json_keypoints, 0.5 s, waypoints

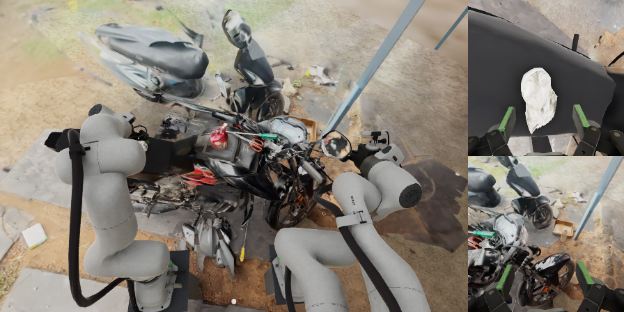R 352 -499 1185, 83 2 -56, 1 -100 -1, 91. L 611 426 887, 14 -21 -97, 14 -96 23, 86. Camera -142 -29 1981, 51 -3 -86, -6 -100 0
{"right": {"points": [252.8, -500.5, 1252.5, 351.5, -443.4, 1185.7, 352.8, -553.9, 1184.6]}, "left": {"points": [594.5, 450.7, 1002.9, 618.1, 374.9, 898.6, 603.8, 476.7, 874.7]}}

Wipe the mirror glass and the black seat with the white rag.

{"left": {"points": [597.7, 452.6, 983.5, 619.8, 396.9, 874.6, 611.1, 459.6, 860.1]}}
